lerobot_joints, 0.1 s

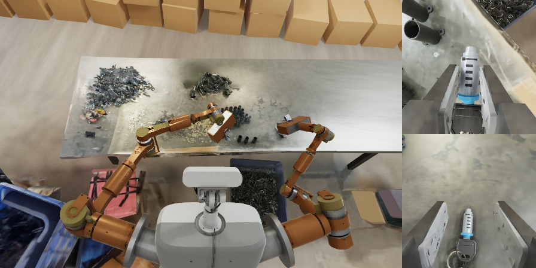R joints 153 -82 -44 -92 18 99 -47, 620 -457 79, 59 28 -76, 43 -90 -1, 32. L joints -20 98 -14 -46 -85 72 65, 519 -131 90, -5 -34 -94, -74 65 -20, 12. Camera -130 46 1284, 49 -3 -87, -1 -100 2
{"right_j1.pos": 153.1, "right_j2.pos": -81.8, "right_j3.pos": -43.8, "right_j4.pos": -92.2, "right_j5.pos": 18.3, "right_j6.pos": 98.9, "right_j7.pos": -47.2, "right_grip.pos": 38, "left_j1.pos": -20.3, "left_j2.pos": 98.0, "left_j3.pos": -13.7, "left_j4.pos": -45.8, "left_j5.pos": -85.2, "left_j6.pos": 71.9, "left_j7.pos": 65.2, "left_grip.pos": 14}

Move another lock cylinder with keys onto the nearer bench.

{"right_j1.pos": 152.9, "right_j2.pos": -82.0, "right_j3.pos": -43.7, "right_j4.pos": -92.0, "right_j5.pos": 18.5, "right_j6.pos": 98.6, "right_j7.pos": -47.5, "right_grip.pos": 37, "left_j1.pos": -20.1, "left_j2.pos": 98.1, "left_j3.pos": -13.8, "left_j4.pos": -45.9, "left_j5.pos": -85.4, "left_j6.pos": 71.8, "left_j7.pos": 65.2, "left_grip.pos": 6}
